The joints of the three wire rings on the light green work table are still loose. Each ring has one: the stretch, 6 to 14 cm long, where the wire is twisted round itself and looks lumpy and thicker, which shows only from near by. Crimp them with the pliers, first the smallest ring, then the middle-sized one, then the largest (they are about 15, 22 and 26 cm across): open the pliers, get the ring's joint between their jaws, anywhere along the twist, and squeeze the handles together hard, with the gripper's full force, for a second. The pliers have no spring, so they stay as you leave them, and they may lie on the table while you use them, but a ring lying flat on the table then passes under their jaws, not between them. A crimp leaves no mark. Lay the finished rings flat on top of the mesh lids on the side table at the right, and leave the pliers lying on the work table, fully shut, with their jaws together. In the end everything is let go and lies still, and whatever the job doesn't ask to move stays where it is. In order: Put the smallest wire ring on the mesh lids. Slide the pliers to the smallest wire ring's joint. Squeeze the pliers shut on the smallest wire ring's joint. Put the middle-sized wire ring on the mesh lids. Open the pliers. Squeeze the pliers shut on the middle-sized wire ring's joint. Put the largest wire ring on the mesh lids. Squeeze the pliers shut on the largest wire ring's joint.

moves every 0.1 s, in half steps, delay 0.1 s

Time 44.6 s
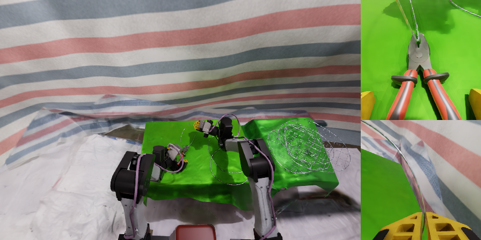C546 R521670408412505547535439571003 L500696372558550564574500432094

R536406514513506503498
R529422511511506504498
R535432518499510506498
R543442525488514509498
R557452532475520514498
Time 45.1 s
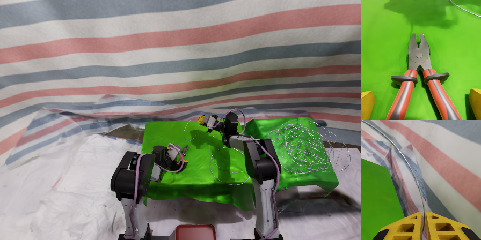C546 R526659411414501551539436566003 L500696372558550564574500432094

R572456536465526517498
R580462532460528520498 L499494494496500501500
R581472528456528521498 L497492488494500501500
R580480518456528523498 L491470481
R582488509454528523498 L486448475498502500500
